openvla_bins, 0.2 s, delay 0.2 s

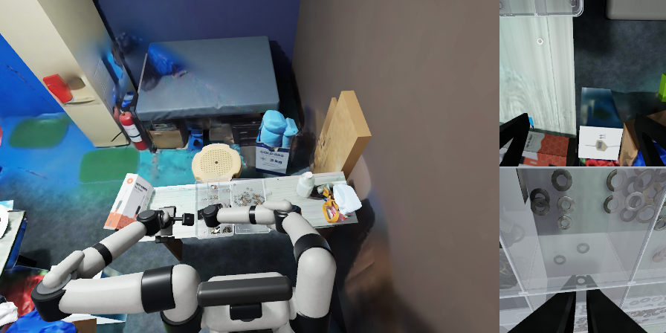R -98 221 1240, 19 40 90, -12 -90 42, 9. L -309 245 1077, 1 52 85, 8 85 -52, 89. Camera 1194, -1 -54 -84

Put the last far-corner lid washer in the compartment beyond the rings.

128 128 129 128 128 128 12 128 128 128 128 128 128 252
